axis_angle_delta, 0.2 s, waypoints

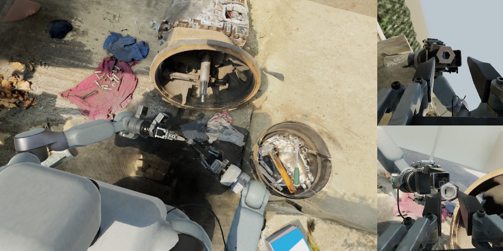R 304 -162 406, 42 91 -1, 85 -39 36, 21. L 311 -123 403, -7 -93 35, -20 36 91, 38. Camera 138 -189 1389, 23 6 -97, 27 -96 0

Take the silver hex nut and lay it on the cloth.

right position: 0.1 0.7 0.2; rotation: 0.86 -0.10 0.51 0.7; gripper: 0.0
left position: 0.1 0.0 -0.1; rotation: 0.90 -0.14 -0.41 0.4; gripper: 3.8
